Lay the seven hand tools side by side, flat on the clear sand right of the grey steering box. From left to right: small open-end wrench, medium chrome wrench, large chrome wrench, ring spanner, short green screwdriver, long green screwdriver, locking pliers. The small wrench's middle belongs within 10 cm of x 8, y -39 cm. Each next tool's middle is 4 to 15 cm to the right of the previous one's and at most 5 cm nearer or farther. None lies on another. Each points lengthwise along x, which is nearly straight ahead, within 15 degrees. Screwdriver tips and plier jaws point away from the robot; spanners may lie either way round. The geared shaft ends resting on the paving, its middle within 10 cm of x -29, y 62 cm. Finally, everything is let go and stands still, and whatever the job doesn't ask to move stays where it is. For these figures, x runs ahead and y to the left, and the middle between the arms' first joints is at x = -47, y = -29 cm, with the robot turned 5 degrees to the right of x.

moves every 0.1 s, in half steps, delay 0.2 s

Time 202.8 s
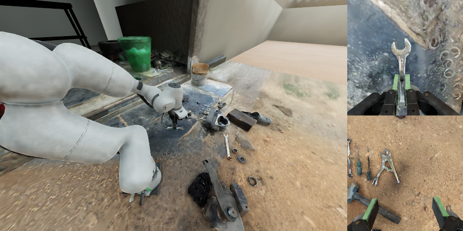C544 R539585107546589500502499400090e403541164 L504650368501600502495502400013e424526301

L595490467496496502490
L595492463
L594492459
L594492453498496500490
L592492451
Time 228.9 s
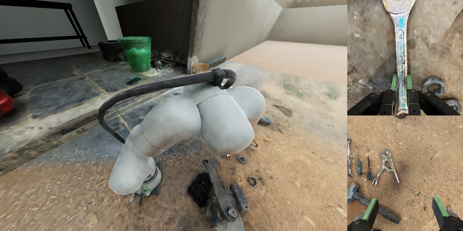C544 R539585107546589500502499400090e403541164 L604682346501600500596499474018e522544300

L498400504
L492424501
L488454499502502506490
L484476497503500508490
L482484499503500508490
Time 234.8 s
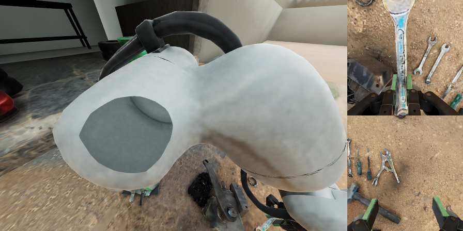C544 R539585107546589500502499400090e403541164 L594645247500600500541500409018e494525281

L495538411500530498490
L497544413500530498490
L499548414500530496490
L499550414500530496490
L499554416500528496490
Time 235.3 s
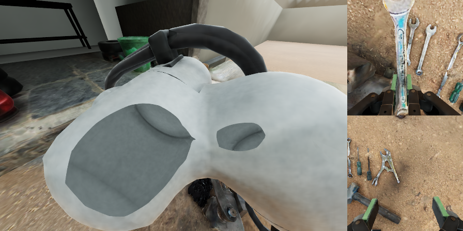C544 R539585107546589500502499400090e403541164 L589652230498600500526501403018e496528275

L499556416500528496490
L500562420498522496490
L500566422498518496490
L502574430498512496490
L503576436500508498490
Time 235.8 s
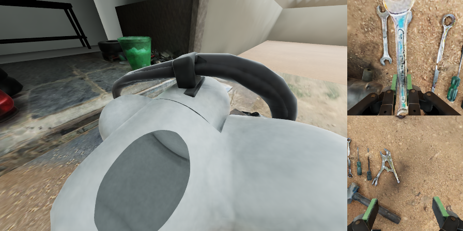C544 R539585107546589500502499400090e403541164 L585663214499600500512500401018e501533267

L508560452
L511556465
L514550473
L512548477
L510542479
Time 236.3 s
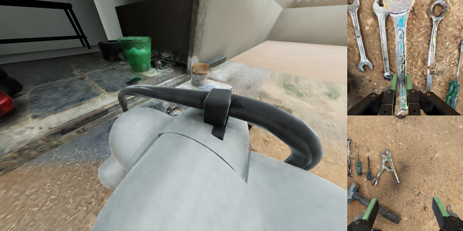C544 R539585107546589500502499400090e403541164 L584673208498600501509501400018e505539262

L510538481
L509532483
L509528485
L509526487
L509520489
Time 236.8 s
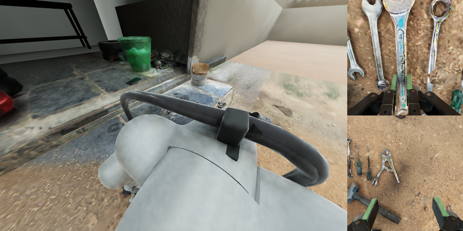C544 R539585107546589500502499400090e403541164 L585679207498600501509501400018e508542260

L507520489
L507520489
L507518489
L507514489
L507510489
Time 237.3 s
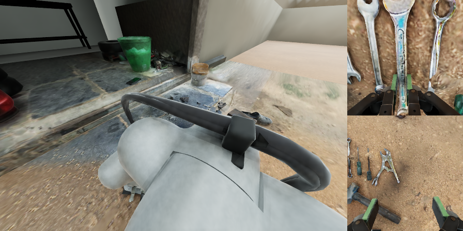C544 R539585107546589500502499400090e403541164 L585682207498600501509501400018e509544259

L507506489
L507506489
L507504491
L505504492
L502504496
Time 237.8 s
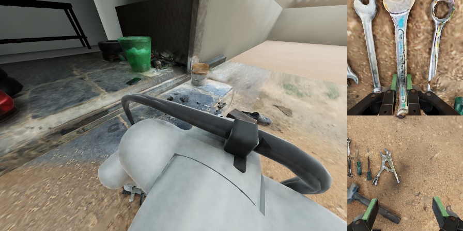C544 R539585107546589500502499400090e403541164 L585683206499600500509501400018e510544258

hold
hold
hold
hold
L500502502500502500518
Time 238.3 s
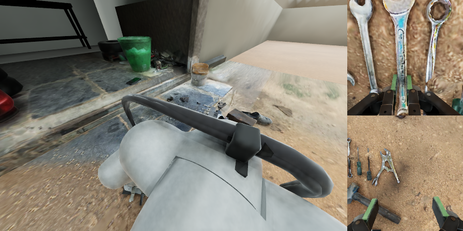C544 R539585107546589500502499400090e403541164 L586683205500600500510500400018e510545258

L500504502500502500518
L500504502500502500518
L498504502500502500511
L496474502
L496444504
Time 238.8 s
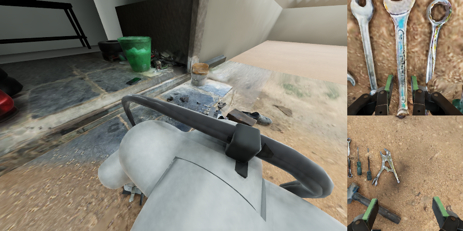C544 R539585107546589500502499400090e403541164 L586683205500600500510500401036e509544258

L489416507
L481396515
L466386523
L455386533
L442394544504502504500
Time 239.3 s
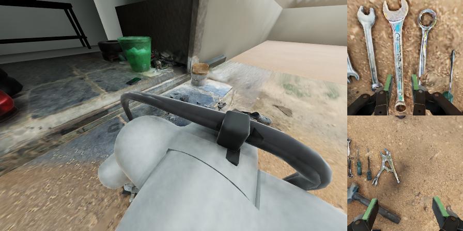C544 R539585107546589500502499400090e403541164 L588672204502600498510498401036e506540261

L432400553504502504500
L423412560506502504500
L419420564506502504500
L431444555506502504500
L448466544506502502500
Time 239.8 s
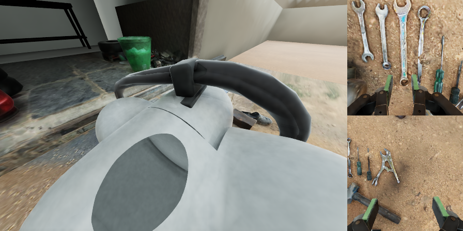C544 R539585107546589500502499400090e403541164 L582655207501600497510497401036e497531267

L463484535508502503500
L472494530508502503500
L476496526508502503500
L480496524508502503500
L482492521506502502500
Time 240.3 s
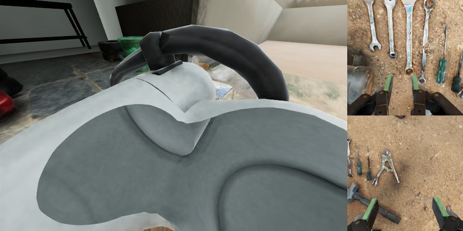C544 R539585107546589500502499400090e403541164 L577652210501600497510497401036e492527271

L489490513
L493492507
L498496504
hold
hold
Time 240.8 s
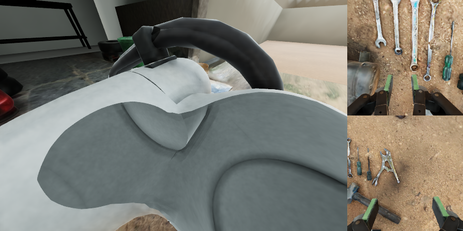C544 R539585107546589500502499400090e403541164 L575650213500600500509500400036e491526273

L502504498
L504504498
L504504498
L504502498
L504502498
L504502498
L504502498
L504502498
L504502498
L504502498
L504502498
L504502496
L504500496
L502500496
L502500496
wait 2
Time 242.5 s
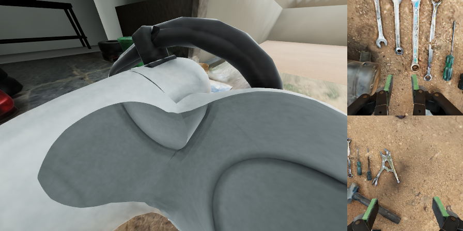C544 R539585107546589500502499400090e403541164 L575651213500600500509500400036e491526273

hold
hold
hold
hold
hold
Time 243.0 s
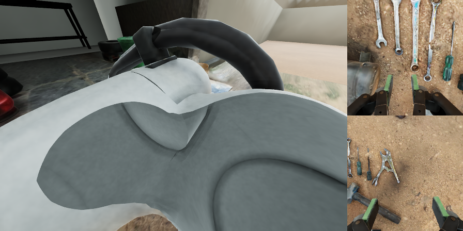C544 R539585107546589500502499400090e403541164 L575651213500600500509500400036e491526273

hold
hold
hold
hold
hold
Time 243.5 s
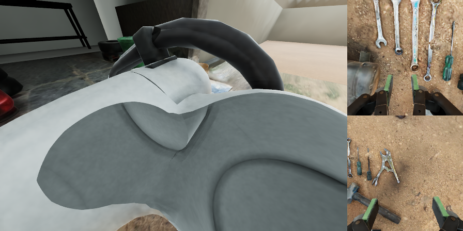C544 R539585107546589500502499400090e403541164 L575651213500600500509500400036e491526272

hold
hold
hold
hold
hold
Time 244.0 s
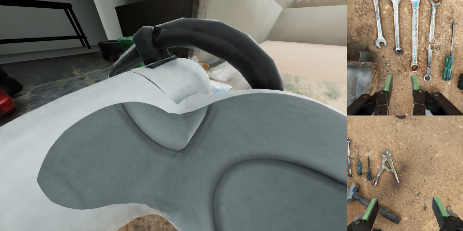C544 R539585107546589500502499400090e403541164 L575651213500600500509500400036e491526272

done
